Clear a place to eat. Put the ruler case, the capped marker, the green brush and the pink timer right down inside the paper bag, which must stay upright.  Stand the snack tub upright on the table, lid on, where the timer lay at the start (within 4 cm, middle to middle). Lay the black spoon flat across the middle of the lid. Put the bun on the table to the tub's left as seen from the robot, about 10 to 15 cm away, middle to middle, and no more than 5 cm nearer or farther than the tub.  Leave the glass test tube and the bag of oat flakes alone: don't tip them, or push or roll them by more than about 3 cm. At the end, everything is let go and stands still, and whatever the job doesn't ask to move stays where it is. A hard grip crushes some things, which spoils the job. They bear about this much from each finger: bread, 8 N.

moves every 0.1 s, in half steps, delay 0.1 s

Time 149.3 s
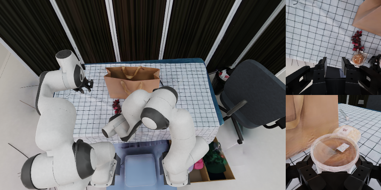C561 R490790370560546566574500433081e516660322 L407723377500600500596500529032e432640260

R490534469
R491536483
R494536496
R496532504
R493520508
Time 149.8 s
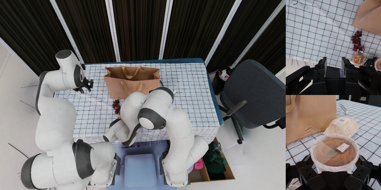C561 R490797365558547567576500435081e512663323 L407723377500600500596500529032e432640260

R489514507
R487510507
R485508507
R487508507
R487508507
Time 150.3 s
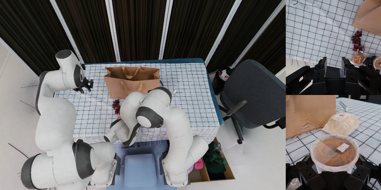C561 R490801365558547567575500434081e511666325 L407723377500600500596500529032e432640260

R490504505
R490504505
R490502505
R490500505
R490500505502500498514
R490500505
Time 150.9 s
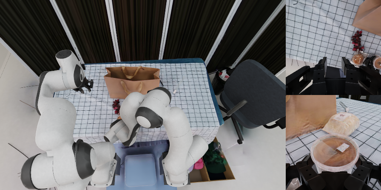C561 R490801365558546567576500434081e510666325 L407723377500600500596500529032e432640260

R490500505
R490500505
R490500505
R492500503
R494500504
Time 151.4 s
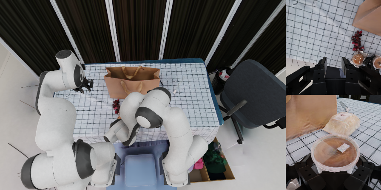C561 R489801366558546567575500434085e510666325 L407723377500600500596500529032e432640260

R496498502
hold
hold
hold
hold
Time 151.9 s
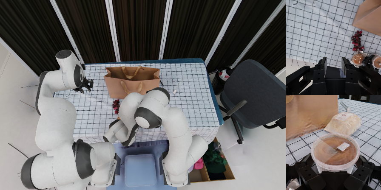C561 R488801366558545567576500435085e509667325 L407723377500600500596500529032e432640260

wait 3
R493494487
R484490477
R476470470496502502500
R474452462494502506500
R482420467487506511500
R496390476481510517500
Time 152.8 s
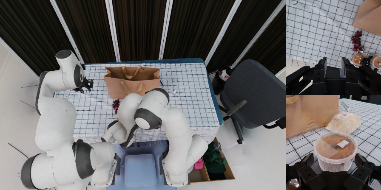C561 R484798362558547567576499435085e511663321 L407723377500600500596500529032e432640260

R523370488474516524500
R548362497472522532500
R576376507472526534500
R592396510474528536500
R600424511475530536500
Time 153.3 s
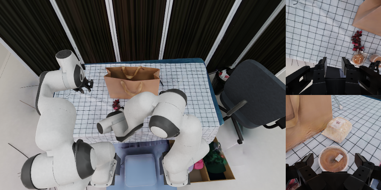C561 R487777363557567547565498424085e527648308 L407723377500600500596500529032e432640260

R602448509477530537500
R602470511479532537492
R601482515481532539492
R601490517483534539489
R599492519485534541500
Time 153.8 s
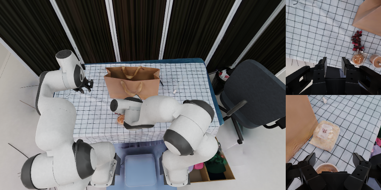C561 R504770368548584524549497413077e540640293 L407723377500600500596500529032e432640260

R597492521489536541494
R595492520491536542500
R593492520493536542494
R589490522495536542500
R587490524497536542493
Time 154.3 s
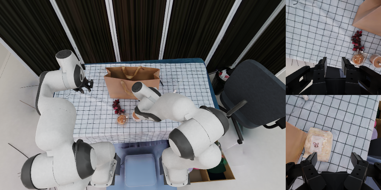C561 R521770374530595506528497404067e547638288 L407723377500600500596500529032e432640260

R582492528499536542500
R580492531501536542493
R576494535501536542500
R571496541503536542493
R567498547505536540500
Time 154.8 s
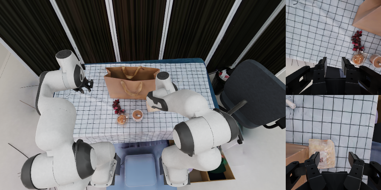C561 R537770381504600497507497400060e552638289 L407723377500600500596500529032e432640260

R562500558507538541493
R558506568507538539500
R553512578507538539493
R552516586508538537500
R550522596510538535492
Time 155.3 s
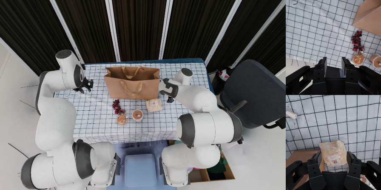C561 R546769391477597503485499401049e555639295 L407723377500600500596500529032e432640260

R545524599512538535495
R539526605512538533492
R535528607512538533500
R527522582508528523500
R521522582510526523495
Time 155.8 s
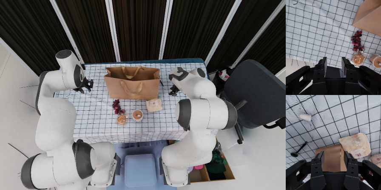C561 R552773408459590516464500407041e556643309 L407723377500600500596500529032e432640260

R514520587510528525495
R511514581510526523495
R506518587511526521489
R502522594512528523489
R495524598514528523490
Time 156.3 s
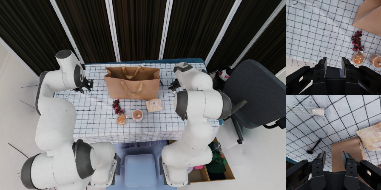C561 R552775422450582529450500413026e556648320 L407723377500600500596500529032e432640260

R489530598513526521500
R485532599513524519500
R483532601513524517500
R491524578511520513500
R487526573509520509500
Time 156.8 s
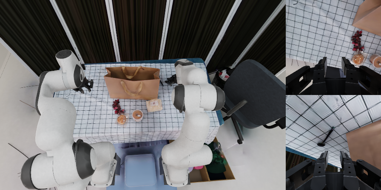C561 R547780438445573541440499420026e556655331 L407723377500600500596500529032e432640260

R483526573508520507500
R477524573508518507500
R479522567508516507500
R482522557506514504500
R489520547504514500500
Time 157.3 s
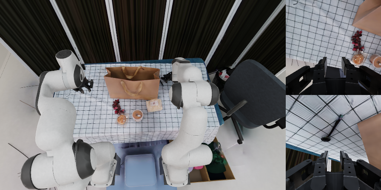C561 R540784449444568547435499424026e555662339 L407723377500600500596500529032e432640260

R491516540504512500500
R494510532504512500500
R496508528502510498500
R498508524502510498500
R501506522502510498500
